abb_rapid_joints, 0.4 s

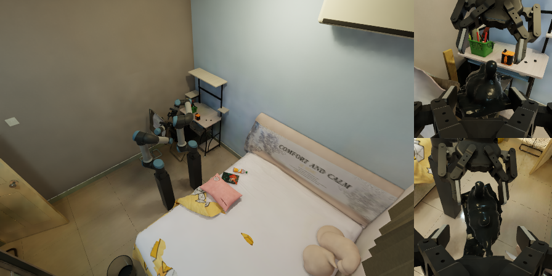R joints -212 -88 89 -53 -61 -158, 433 -218 1096, -20 68 -70, 91 40 13, 85. L joints -239 -90 133 -203 -89 0, 403 -153 1072, 50 -80 -34, -85 -53 0, 67. Camera -1479 746 2666, 57 -47 -67, -65 -76 -1
T_ROB_R: MoveAbsJ [-211.5,-88.5,88.7,-53.3,-61.4,-158.3], vmax, fine, tool0;
T_ROB_R: g_MoveTo 84.9;
T_ROB_L: MoveAbsJ [-238.8,-90.0,133.0,-203.0,-89.2,-0.3], vmax, fine, tool0;
T_ROB_L: g_MoveTo 66.6;

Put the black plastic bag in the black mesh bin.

T_ROB_R: MoveAbsJ [-224.1,-88.1,83.6,-57.2,-64.0,-142.3], vmax, fine, tool0;
T_ROB_R: g_MoveTo 85.0;
T_ROB_L: MoveAbsJ [-232.1,-109.7,143.2,-186.6,-88.3,-3.2], vmax, fine, tool0;
T_ROB_L: g_MoveTo 26.7;
